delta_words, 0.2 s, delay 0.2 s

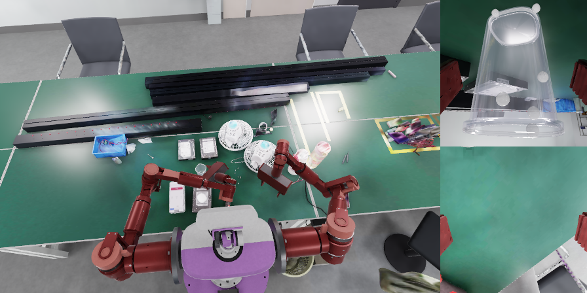R 248 1192 429, 2 100 -7, 76 -6 -64, 91. L -117 1246 552, -52 71 47, -68 0 -74, 79. Camera 1300, -1 87 50, 100 1 0

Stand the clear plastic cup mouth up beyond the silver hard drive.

R right 0 open 1 L right 35 up 77 near 32 cw 1 open 12
